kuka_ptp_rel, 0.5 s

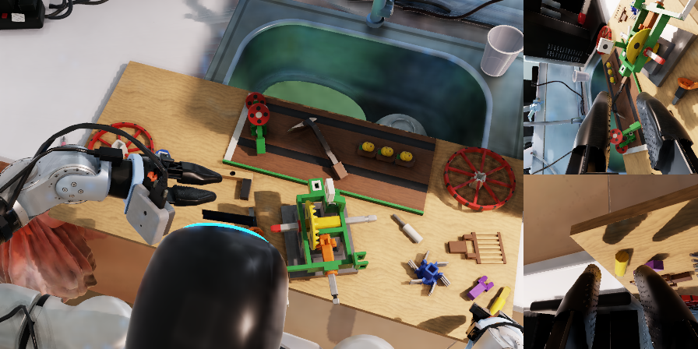R joints -69 -127 119 -37 -61 2 21, 157 -340 50, 47 -27 -84, 51 86 1, 30. L joints -83 104 -83 -24 -27 -38 -28, 230 72 203, 26 -87 -42, -46 27 -84, 23. Camera -90 -50 860, 47 8 -88, 16 -99 0

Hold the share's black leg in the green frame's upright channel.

R: PTP_REL {A1 -9.26, A2 24.15, A3 0.40, A4 12.75, A5 36.90, A6 26.33, A7 -7.34}
R: GRIP(49.7)
L: GRIP(22.9)
